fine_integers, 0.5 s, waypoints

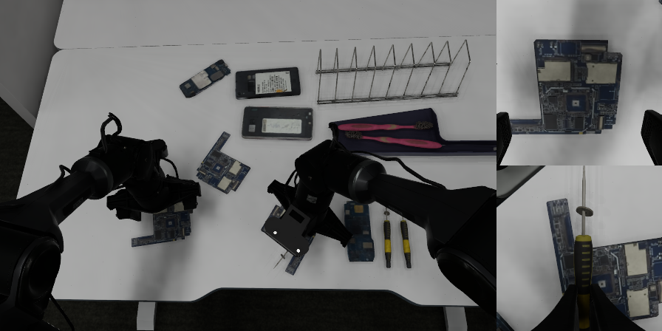R 236 -23 49, -14 10 -98, 61 79 -1, 9. L 272 239 56, -2 0 -100, 17 -99 -1, 94. Camera -4 4 858, 41 9 -91, 4 -100 -8
23641,-2293,4859,-9605,-28141,-710,875,27178,23948,5619,-31255,-2610,356,9377

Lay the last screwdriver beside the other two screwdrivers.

23293,-11013,5884,-21565,-21015,-1618,260,27185,23989,5553,-31228,-2662,367,9398
